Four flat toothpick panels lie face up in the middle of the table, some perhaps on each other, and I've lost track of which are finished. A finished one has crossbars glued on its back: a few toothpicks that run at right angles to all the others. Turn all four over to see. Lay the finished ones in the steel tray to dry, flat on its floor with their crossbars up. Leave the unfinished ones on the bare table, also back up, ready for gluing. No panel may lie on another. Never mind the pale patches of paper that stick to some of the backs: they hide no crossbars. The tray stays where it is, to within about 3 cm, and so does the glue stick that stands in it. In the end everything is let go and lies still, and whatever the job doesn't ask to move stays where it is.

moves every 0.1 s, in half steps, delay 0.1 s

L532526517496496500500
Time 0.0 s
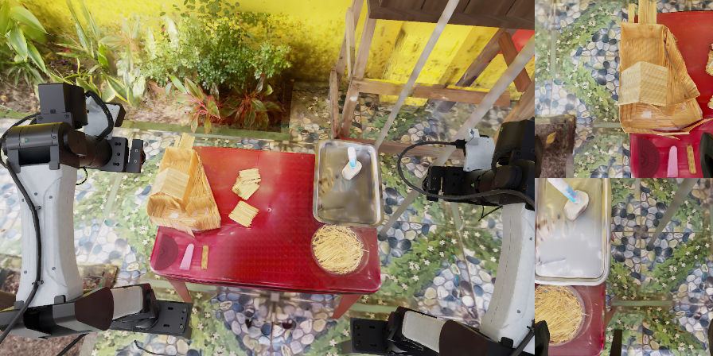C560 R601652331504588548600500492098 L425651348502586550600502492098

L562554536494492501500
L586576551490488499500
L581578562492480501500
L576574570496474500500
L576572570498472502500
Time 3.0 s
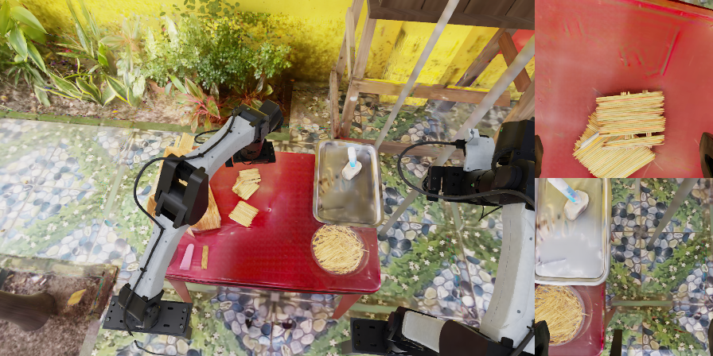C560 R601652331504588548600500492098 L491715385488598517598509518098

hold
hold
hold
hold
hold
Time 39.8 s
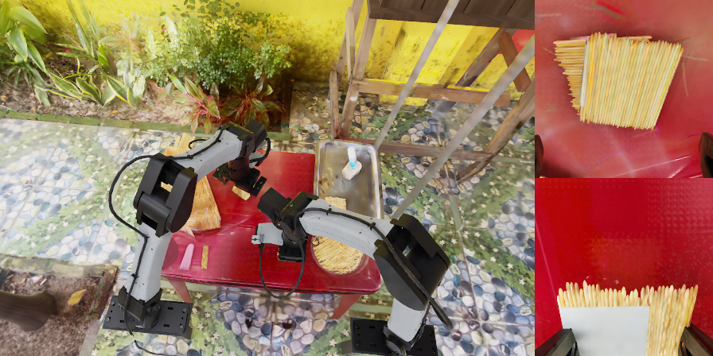C560 R522721319501600500510500600061 L486723366499600497592500460098

L512494515504438498500
L512494517504436498500
L510492517504436498500
L510492517504438498500
L510492517504438498500
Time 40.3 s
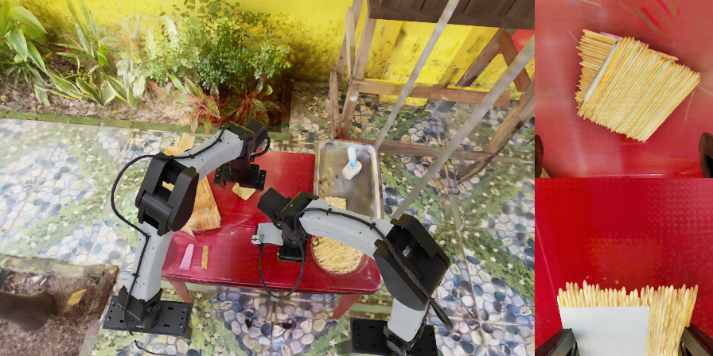C560 R522721319501600500510500600061 L487723367499600497600501496098

L510492515504438498500
L510492515504436498500
L510492515504436498500
L510492515504438498500
L510492515504438498500
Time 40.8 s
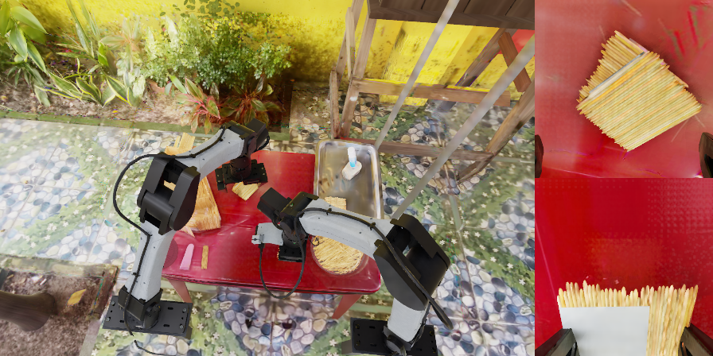C560 R522721319501600500510500600061 L487724368499600498596501527098

L510492515502438498500
L508492515502436498500
L508492515502436498500
L505494514502438498500
L507494513502438498500
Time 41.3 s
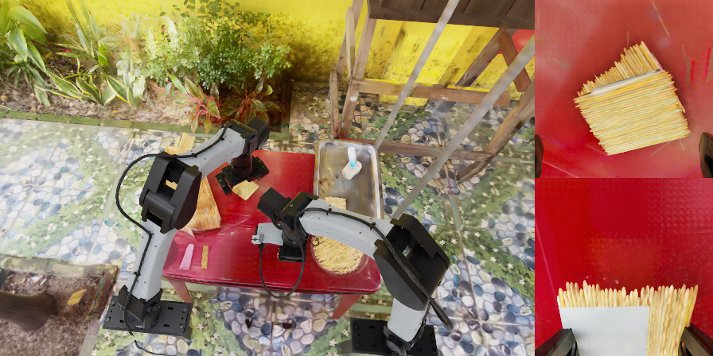C560 R522721319501600500510500600061 L488724370499600498582502558098

L505494512502448498500
L505492512502456498500
R498508500 L505492510502470498500
R498516500 L505492510502480498500
R498524500 L503504510502488498500
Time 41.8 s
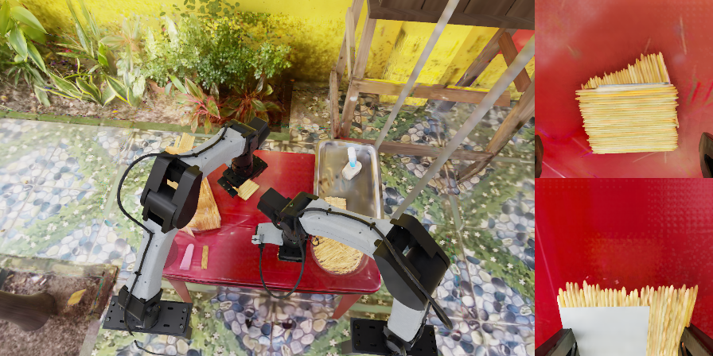C560 R522722319501600500510500600061 L488724370500600498567502574098

R500530500 L503518510502490498500
R500524498 L505518510502492498500
R500520498 L503524508502494498500
R498516500 L500526504500494498500
R500516500 L500526504
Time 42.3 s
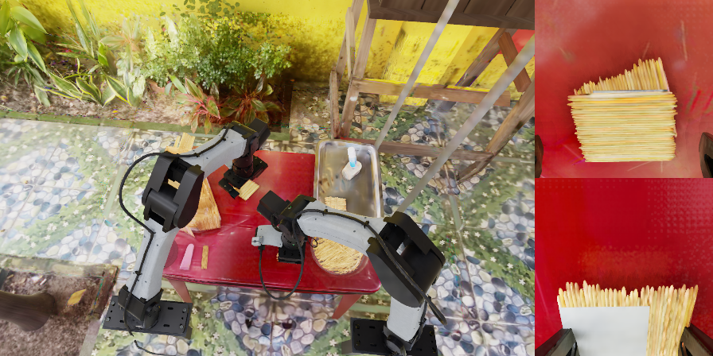C560 R522726319501600500510500600061 L488727371500600499566501575098

R500514500 L501520506
R500512498 L503518506
R500512498 L501518506
R502514498 L500520504
R502514496 L500520502
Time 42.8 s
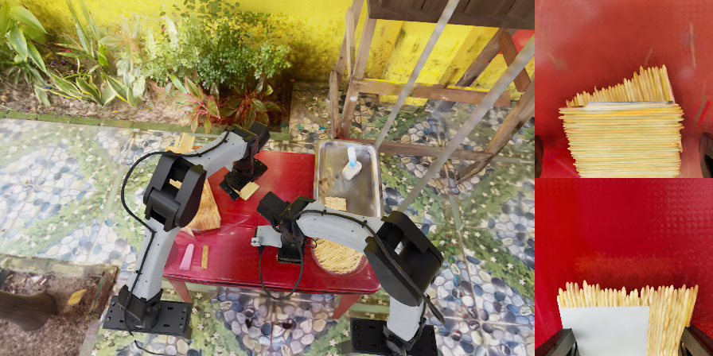C560 R521727319501600500510500600061 L489730371500600499566501575098

R502514496 L500518502
R502510498500500500515 L500516504500494500495
R502508498500500500515 L500516502500494500495
R502506498500500500510 L500516502500494500492
R502506496 L498516500498494500492
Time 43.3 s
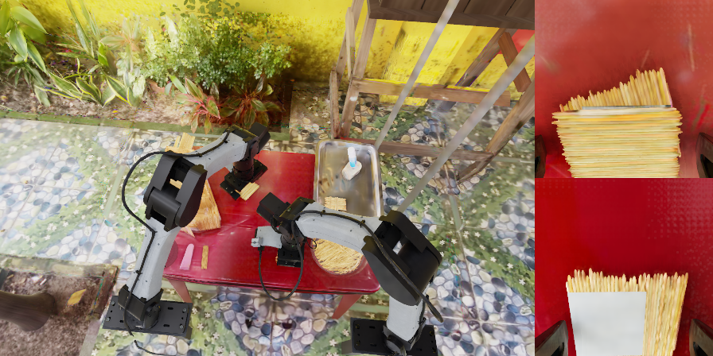C560 R521728319501600500510500600075 L489730372501600500566500575091

R504506496 L498516498498494500492
R502506496 L498516498498496500492
R500502498 L498514498498496500492
L496514498498498500492
L496514496498498500492
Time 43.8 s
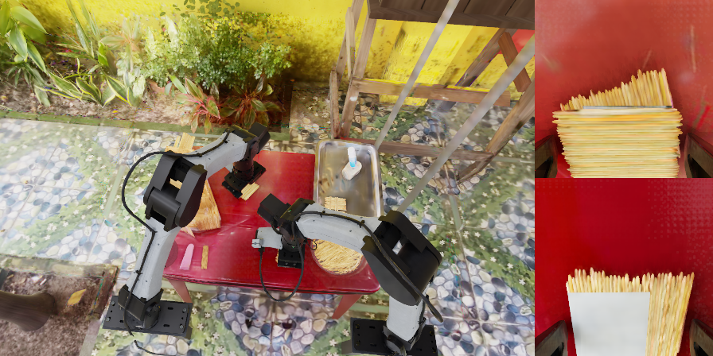C560 R522729319501600500510500600075 L489730372501600500565500576075

L496514496496500500492
L496514496496500500492
L496514498496500500492
L498514498498500500492
L498514498498500500492
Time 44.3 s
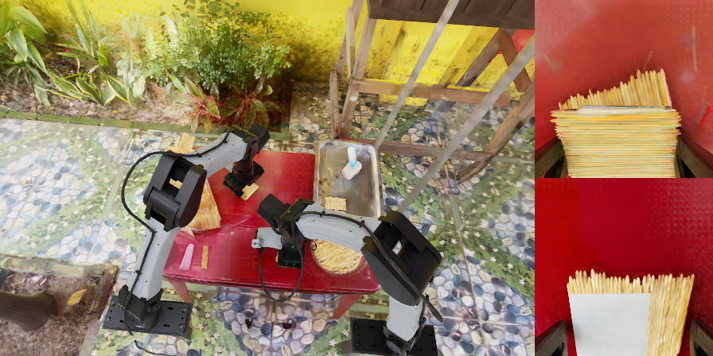C560 R521729319501600500510500600075 L489730371501600500564500576067

L496514496498500502495
L496514496496500502495
L496514498496500500506
L496514498
L498514498
L498514498
L498514498
L498514498
L498514498
L498514498
L498514498
L498514498
L498514498
L498514498
L498514498
R502478500 L498492498
R500454500 L500470498
R501432506501500508500 L502448498500500498500
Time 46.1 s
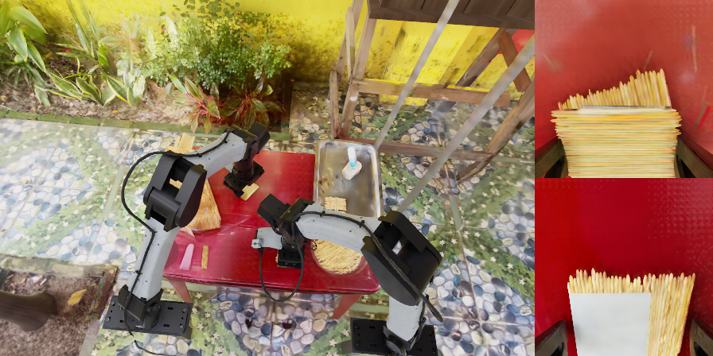C560 R522729318502600499510501600075 L489730371501600499564500576067

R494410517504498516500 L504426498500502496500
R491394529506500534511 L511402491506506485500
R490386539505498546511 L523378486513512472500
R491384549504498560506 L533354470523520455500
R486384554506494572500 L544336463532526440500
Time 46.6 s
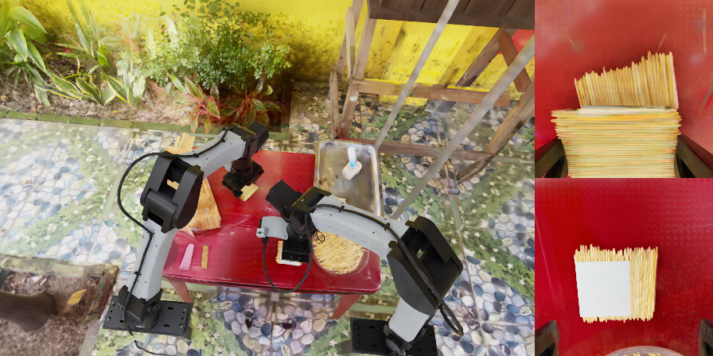C560 R523714323487599501512501599086 L489723367505600497566498575067

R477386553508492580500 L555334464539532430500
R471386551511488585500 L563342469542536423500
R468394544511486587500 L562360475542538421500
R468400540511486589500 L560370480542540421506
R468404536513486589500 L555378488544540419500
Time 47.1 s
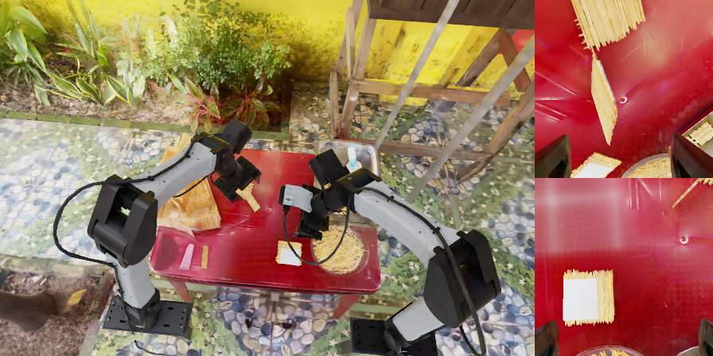C560 R524699334446584504513505599086 L494704356543590508569462562061

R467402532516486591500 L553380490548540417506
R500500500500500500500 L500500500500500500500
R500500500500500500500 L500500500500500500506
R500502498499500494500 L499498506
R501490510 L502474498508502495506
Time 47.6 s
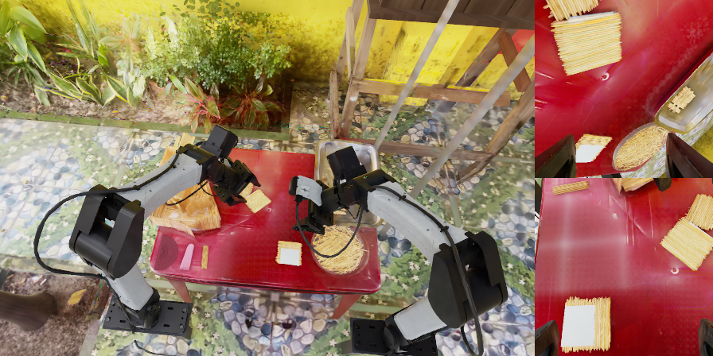C560 R523697335433574502512508599086 L495706353555584506566452558055

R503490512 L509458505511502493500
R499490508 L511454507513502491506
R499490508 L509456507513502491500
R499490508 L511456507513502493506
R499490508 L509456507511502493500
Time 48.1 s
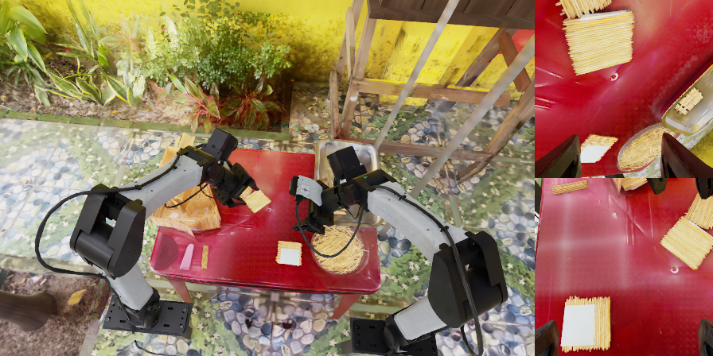C560 R524697336433574503513508599086 L495705353555583507566452558050

R497490506 L507464507509502493506
R494490505 L507476507508502495500
R494490503 L507486505504502496506
R494492505 L507490505
R496494504 L505490506
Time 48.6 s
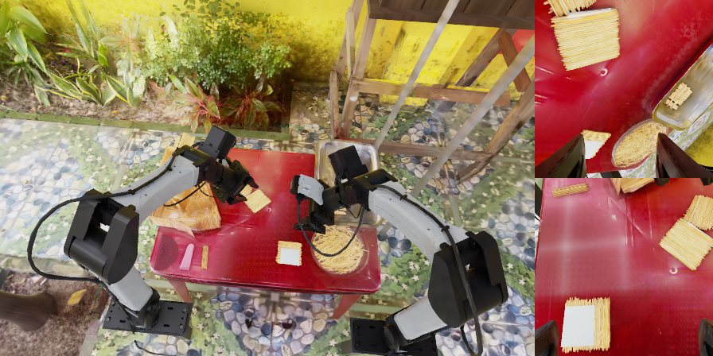C560 R524696336432573503513508599086 L495701354557582510565448556044

R498494504 L504494504
R498496502
hold
hold
hold
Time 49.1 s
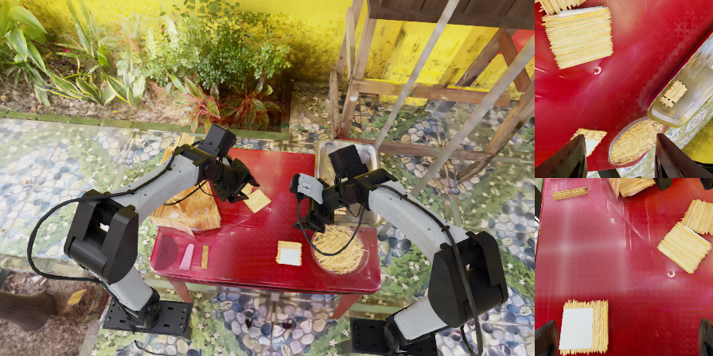C560 R524696336431572503513507599086 L496700354558581510564447555044

L505512508498500522540
L510520517495498545540
L511534525491496563535
L498560518484492578515
L474580505480488581508
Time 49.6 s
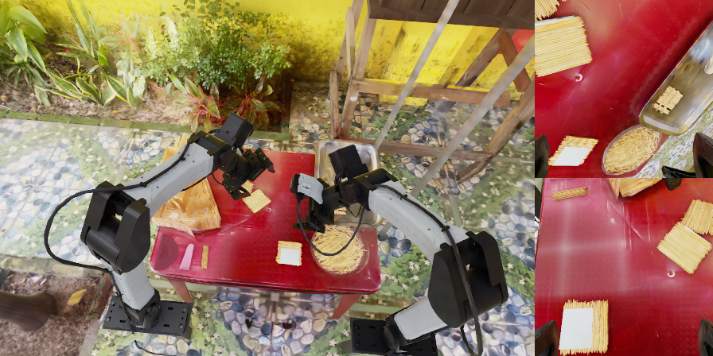C560 R524696336431572503513507599086 L504699361541591511575460552097

L462582500480486581500
L457578494483486568500
L457574494486488560500
L457570490489488545500
L461566490491490533500
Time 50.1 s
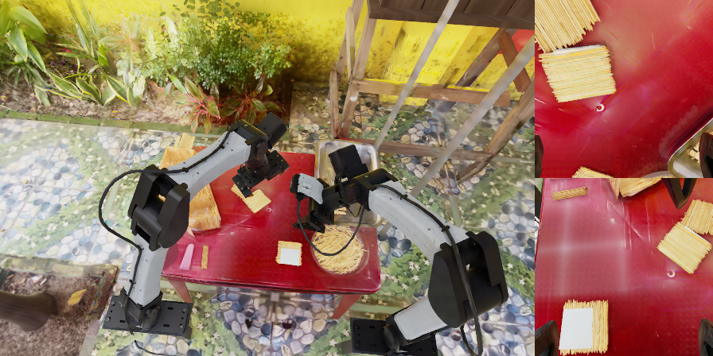C560 R524696336431572503513507599086 L504708363515599507581484556098

L467556491493492525500
L471552491494494521500
L472550487492494521500
L472550485492494519500
L472548485492494519500
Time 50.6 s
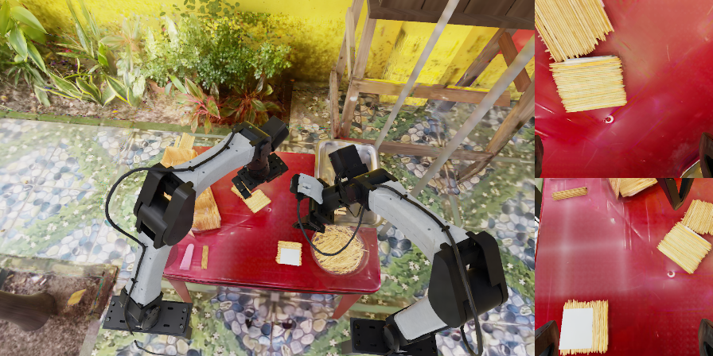C560 R524696336431572503513507599086 L503710363512599508581486557098

L472546485492494519500
L474542487492496519500
L474542487492496517500
L478538486492496515500
L483526490493496511500
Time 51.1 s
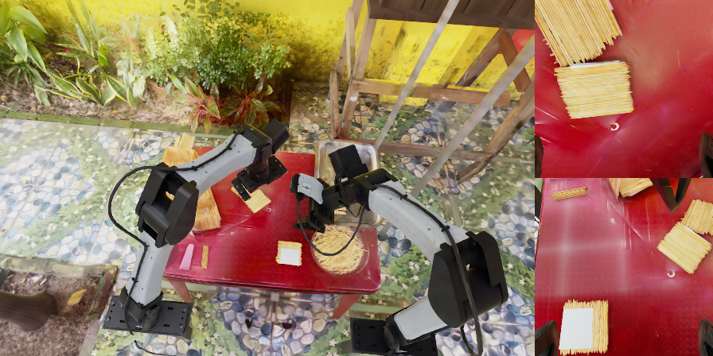C560 R524696336431572503513507599086 L501714362507600506581491558098

L489508495497498506500
L496500496
L498496498
hold
hold
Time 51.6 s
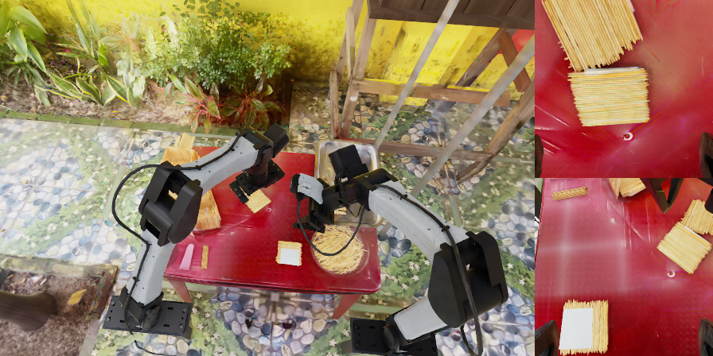C560 R524696336431572503513507599086 L499716361503600504580495559098

L502496502
L502496502
L504496504
L504496502
L504496504
L504496502
L502512502
L500528500496500500500
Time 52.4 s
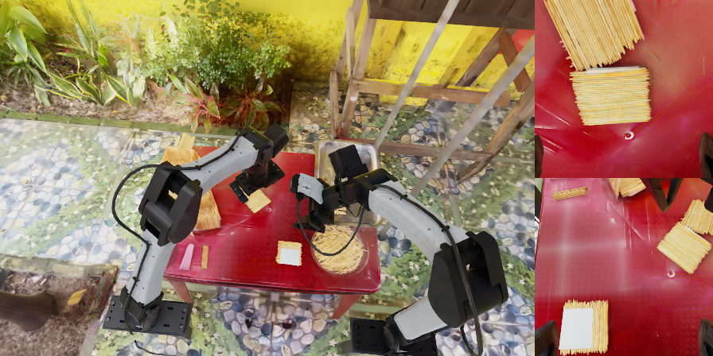C560 R524696336431572503513507599086 L499716361503600504580495559098

L498542498494498503500
L495554494492498505500
L495558494492498503500
L493556493492498503500
L495542494494498501500
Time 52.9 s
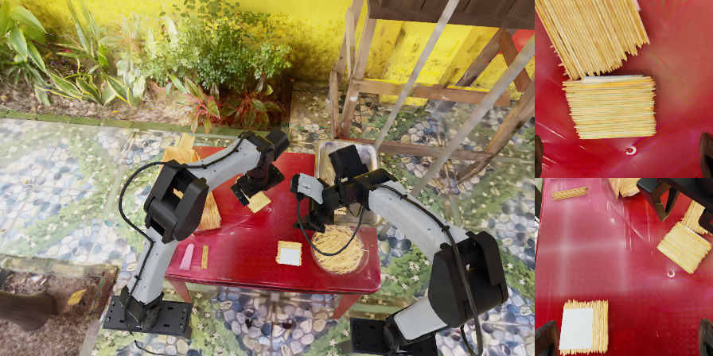C560 R524696336431572503513508599086 L499723361501600501580498559098

L495538494
L497536494
L497536494
L497530494
L497530494
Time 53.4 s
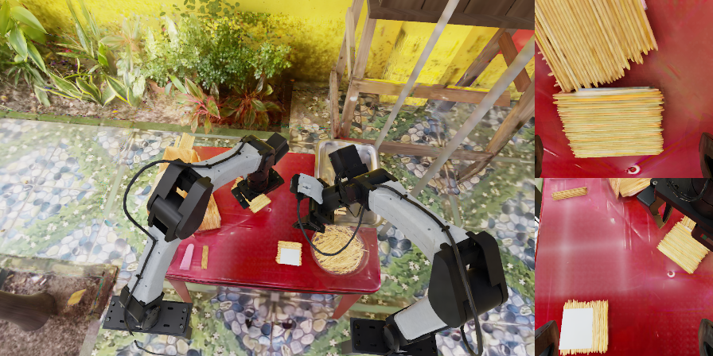C560 R524696336431572503513507599086 L500727361501600501580499559098

L495530492
L495534492
L495530492
L497528492
L495526492
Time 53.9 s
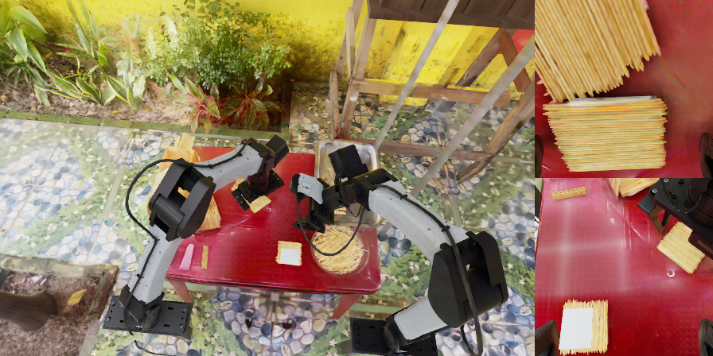C560 R524696336431572504513507599086 L500729362501600501580498559098

L495522490496498500495
L495522490496498500495
L495520490496498500492
L493518491496498500492
L493518491496498500492
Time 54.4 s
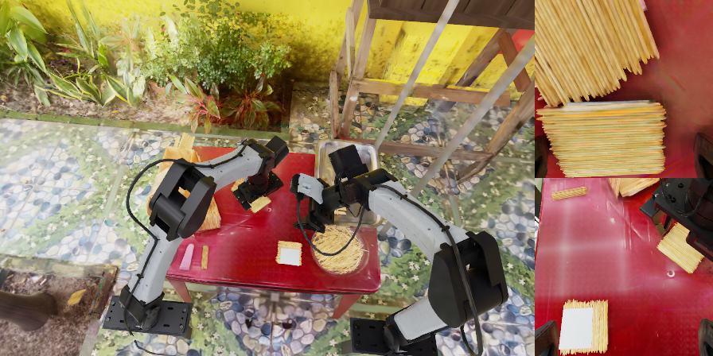C560 R524696336431572504513507599086 L500730362501600502580498560087

L491518491494498501492
L493516491496498500492
L495516490496498500492
L499516490496498498492
L501516494496498498492
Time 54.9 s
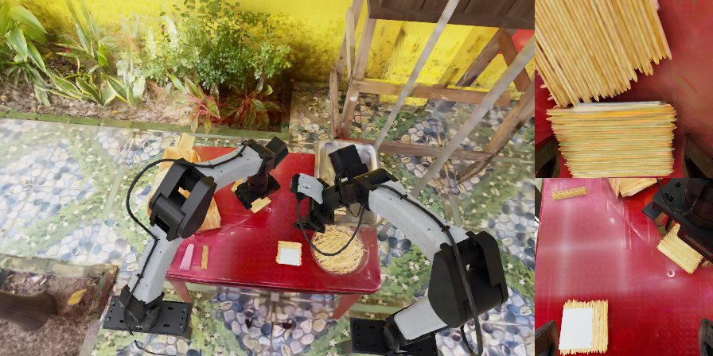C560 R524696336431572504513507599086 L499730361500600501580500560072

L499516494496498498492
L501516494496500498492
L501514494496500498492
L499514494498500498495
L499514494498500498495
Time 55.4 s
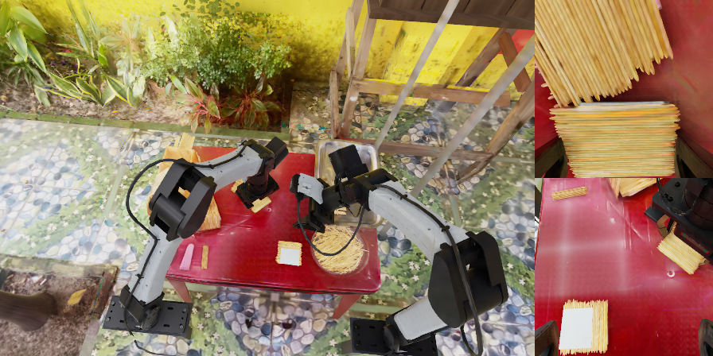C560 R524696336431572504513507599086 L499730361500600501580500560067

L499514494498500498506
L499516494
L501516494
L499516494
L499516494
L499516494
L501516494
L499516494
L499516494
L499516494
L501516494
L499516494
L499516494
L502494498
L504474500
L504452502
L506432503498502496500
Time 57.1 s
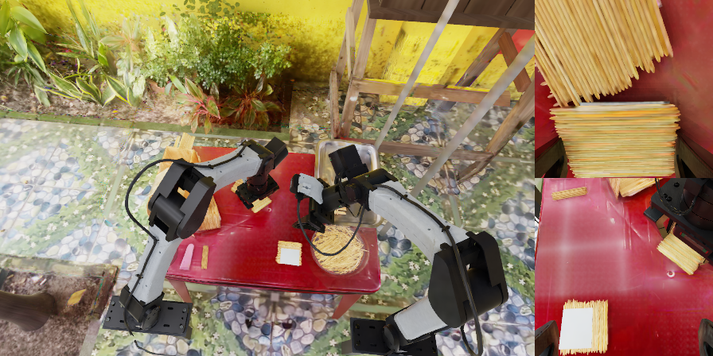C560 R524696336431572504513507599086 L500729361501600500580499560067

L508410499505504487500
L505398491508508477500
L506374481514514460500
L510352481520520446500
L519346486527524433500
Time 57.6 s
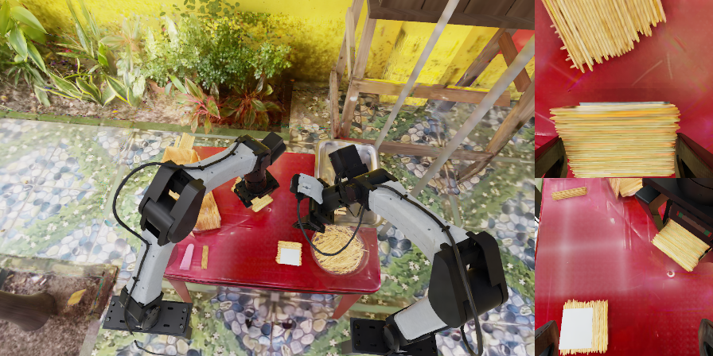C560 R524696336431572504513507599086 L499718356513599500581490558067

L527350489530528426500
L531368489530530422500
L533378490532532420500
L534390494534532420500
L534392498538534418500
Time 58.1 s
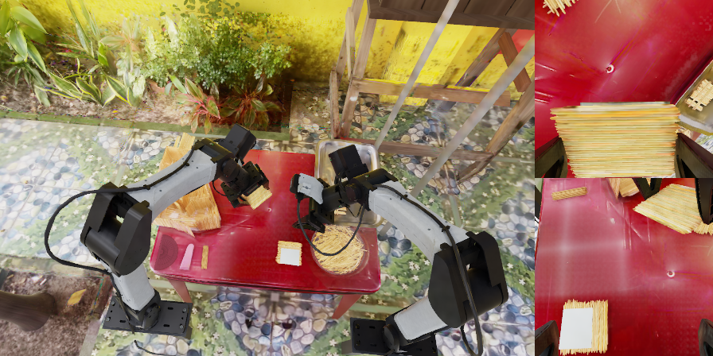C560 R524696336431572504513507599086 L499701351552585506575452546067

R497478510505498524500 L536390500541534415500
R492456519509498545500 L536386502543534413500
R487436526511496567500 L534380500545534413500
R479424526514492577500 L534376500547534411500
R472414525517488583500 L530372497549534410500
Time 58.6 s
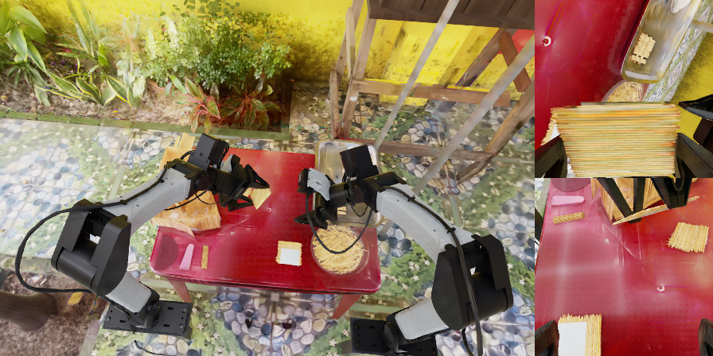C560 R524689341414551508514507599086 L502693348586550505547417529067

R470408525519486584500 L526368495551534410500
R474410521519486580500 L522366496550530416500
R478412520520486572500 L517370494548528423500
R484428516516488557500 L512388497542524439500
R490444515513490545500 L506404495537520452500
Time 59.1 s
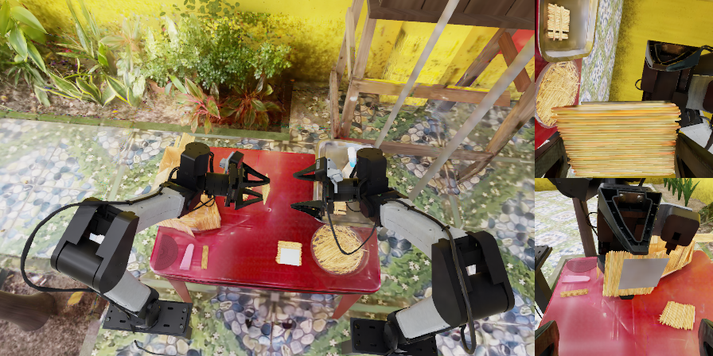C560 R521678345401514509509504599086 L505684347599514499514402516067

R497462506511492529500 L502416496535514466500
R500474502510494517500 L497428494530508477500
R502486500507496509500 L496442496525506485500
L496454496521504490500
R502510502 L496460498519502492500
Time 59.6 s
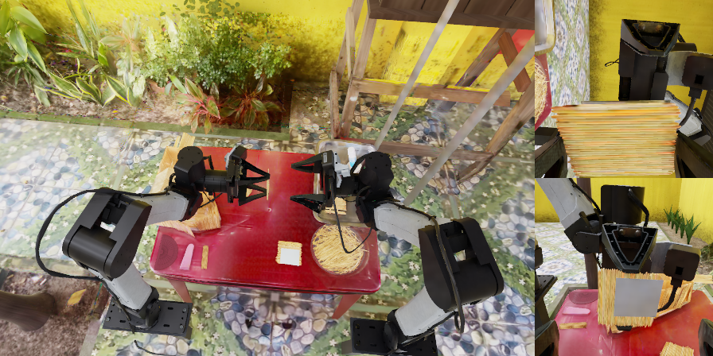C560 R520672345400501505505500600086 L506677346600502495503400508067

R502518504 L496464500517502492500
R502518504 L496468500515500494500
R500514502 L498472500512500497500
R500506500 L500476500510500497500
L500482502508500497500
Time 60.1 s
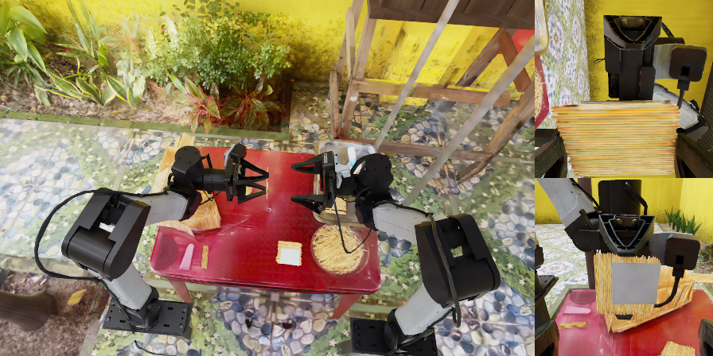C560 R520674345400501505505501600086 L505674346600500494500400503067

L500490504
L500494504
L500496504
hold
hold
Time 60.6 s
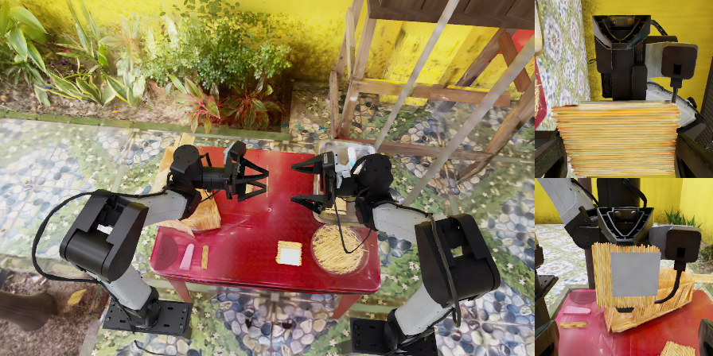C560 R520674345400501505505501600086 L505673346600499494499400501067

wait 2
R478500500500498498500
R456498501
R444496502502496498500
R440492506
R457492515
